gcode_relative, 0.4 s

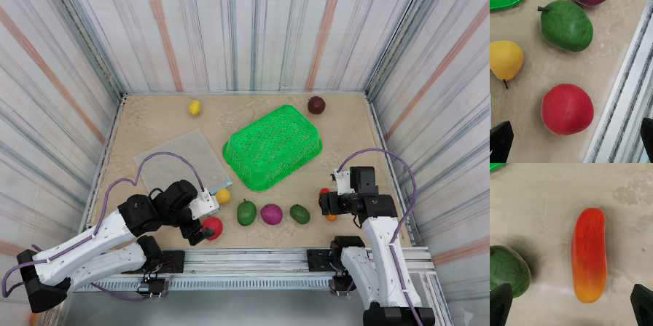R 166 -285 120, 42 12 -90, 15 -99 -6, 85. L 98 121 145, 17 -50 -85, -90 -42 7, 94. Camera -165 3 956, 49 0 -87, -1 -100 0

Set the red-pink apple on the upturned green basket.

T1 G91 G1 X0.4 Y0.3 Z0.4 A-0.3 B0.0 C-0.1 S85.5
T2 G91 G1 X-7.0 Y0.3 Z1.0 A1.0 B-0.9 C-0.5 S95.8
